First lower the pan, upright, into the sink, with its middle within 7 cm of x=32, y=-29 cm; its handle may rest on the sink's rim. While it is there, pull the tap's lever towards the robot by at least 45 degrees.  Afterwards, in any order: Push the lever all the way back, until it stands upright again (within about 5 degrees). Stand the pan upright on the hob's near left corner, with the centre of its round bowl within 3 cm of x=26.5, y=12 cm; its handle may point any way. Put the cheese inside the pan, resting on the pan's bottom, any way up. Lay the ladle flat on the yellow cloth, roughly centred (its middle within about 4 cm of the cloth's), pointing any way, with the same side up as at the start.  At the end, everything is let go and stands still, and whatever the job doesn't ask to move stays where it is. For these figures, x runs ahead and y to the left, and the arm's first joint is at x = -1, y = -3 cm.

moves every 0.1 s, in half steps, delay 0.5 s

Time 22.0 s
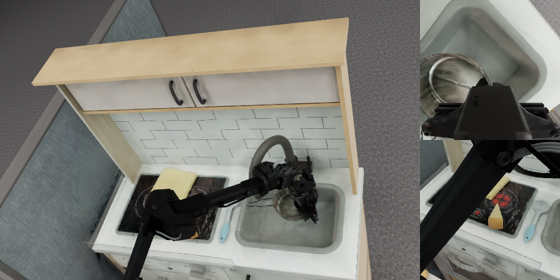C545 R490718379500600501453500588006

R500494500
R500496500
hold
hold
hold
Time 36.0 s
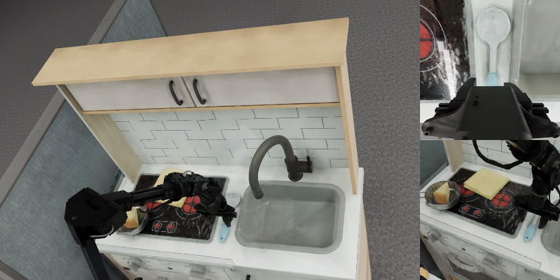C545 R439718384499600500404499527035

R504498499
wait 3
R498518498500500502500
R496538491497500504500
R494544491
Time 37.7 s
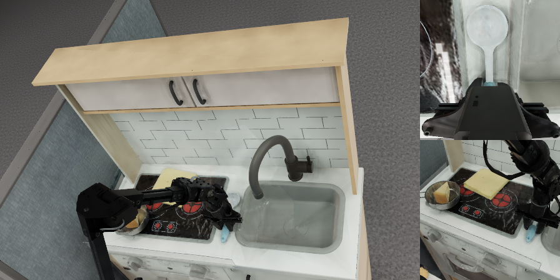C545 R441725384500600501404500527018

R504442503
R504466503
R504484503
R502492500
R502494500
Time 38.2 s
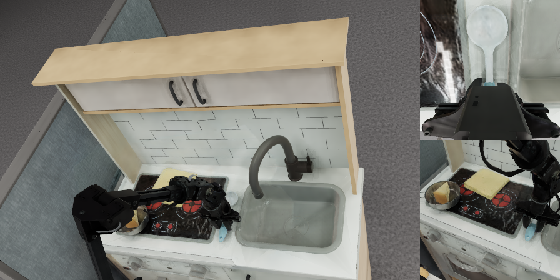C545 R440721384499600500404499527018

R502494500
R502492500
R502494500
R502496500
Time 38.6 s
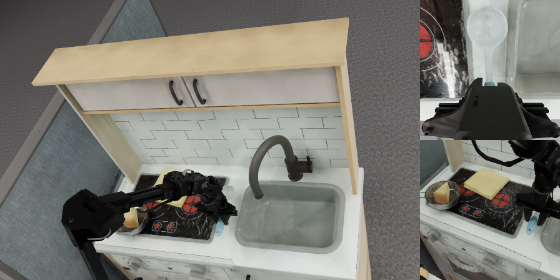C545 R440716384499600501404499527018

hold
hold
R480498516
R461496533498496500490
R432498553498494502490
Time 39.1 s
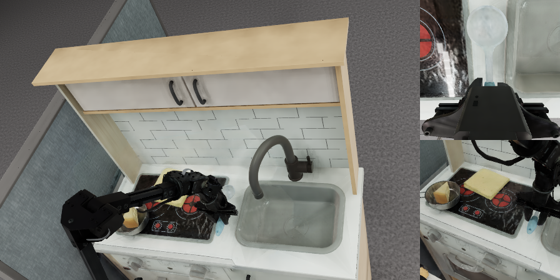C545 R441715384500600501404500527018

R411502565498494502490
R401502571498492500490
R399500575498492500490
R398498577498492500490
R399498575498494500490
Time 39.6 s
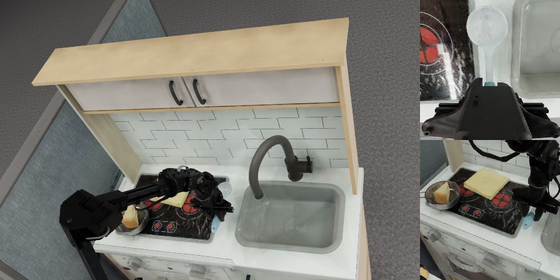C545 R437714387500600501405500530018

R416510560498494500490
R431522547498494500490
R461544522
R483558503
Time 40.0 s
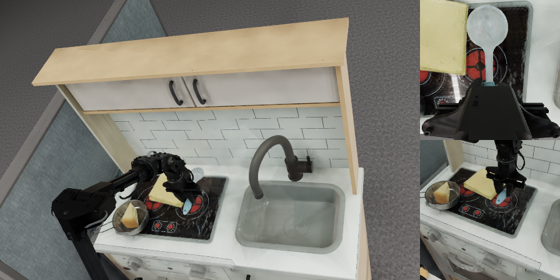C545 R416712404500600501404500530018

R493554496498498502490
R491540496499500504490
R491524496500500502516
R495512497500500502516
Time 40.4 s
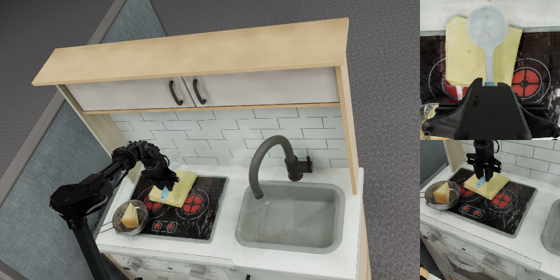C545 R404714414500600500404500528018

R494506499500500502512
R494508499
R495508497
R495508497
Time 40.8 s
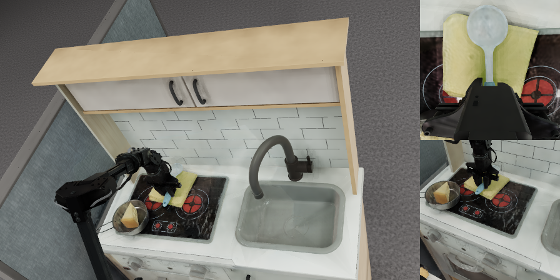C545 R403721414500600500404500528019

R494506499
R496504499
R496504499
R498502500
hold
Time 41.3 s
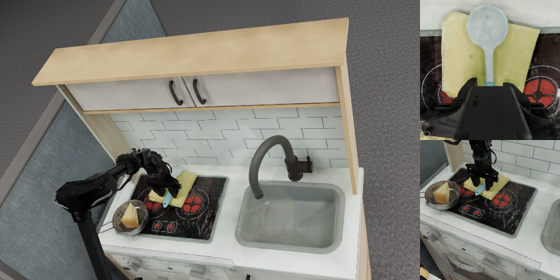C545 R403722414499600500404499528033

hold
R497474504
R499446506502498500500
R499426504504492501500
R499414504506486499500
R488424471502482498519
R476434440501480496519
R468444428499480496510
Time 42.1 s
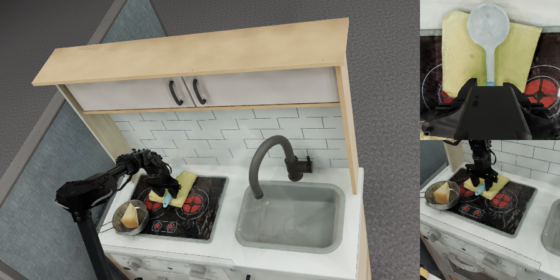C545 R402721413499600498404499528033

R467450432500480498500
R476460450502484498500
R485468466502490498500
R496482481
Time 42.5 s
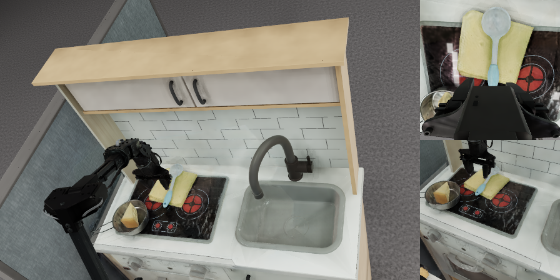C545 R398707409498600500402499518050

R502490492
R504492499
R504492499
R504492499
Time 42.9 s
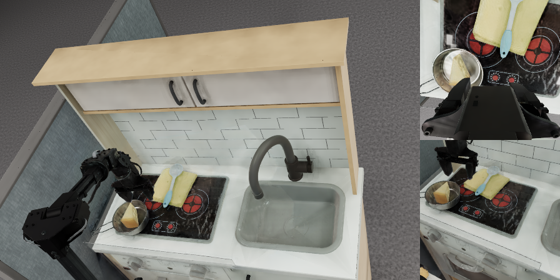C545 R393701399499600500400499509050

R504492499
R502494498
R502496498
hold
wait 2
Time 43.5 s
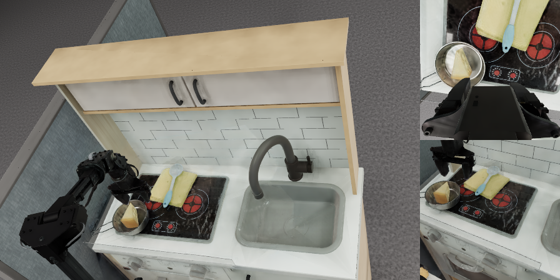C545 R392699397499600500400499508050

hold
hold
hold
hold
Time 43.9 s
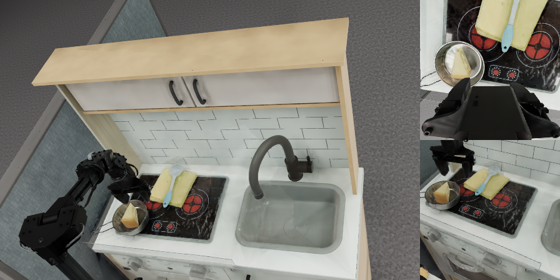C545 R392699397499600500400499508050

hold
hold
hold
hold
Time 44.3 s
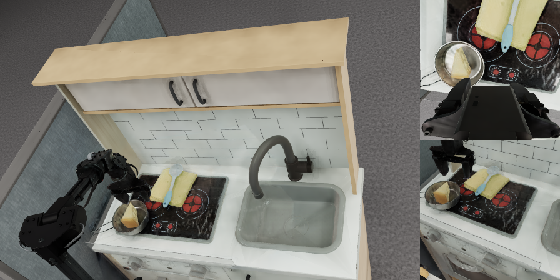C545 R392699397499600500400499508050

hold
hold
hold
hold
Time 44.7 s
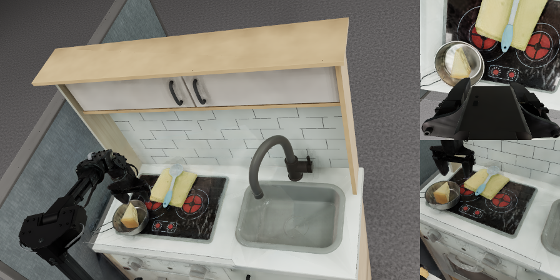C545 R392699397499600500400499508050

done
